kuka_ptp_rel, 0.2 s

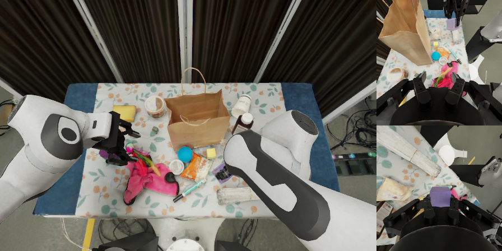R joints 27 -12 -16 -154 29 132 81, 347 -103 163, -19 39 -90, -65 64 41, 44. L joints 1 -20 6 -155 -41 127 73, 386 192 216, 6 -55 -84, -99 -11 0, 70. Camera 201 -14 879, 39 6 -92, 10 -99 -2

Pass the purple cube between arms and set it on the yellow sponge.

R: PTP_REL {A1 1.34, A2 0.05, A3 1.23, A4 0.35, A5 3.90, A6 0.53, A7 4.24}
R: GRIP(33.8)
L: PTP_REL {A1 -0.85, A2 -1.40, A3 0.87, A4 -1.35, A5 -2.82, A6 -1.53, A7 1.57}
L: GRIP(70.1)
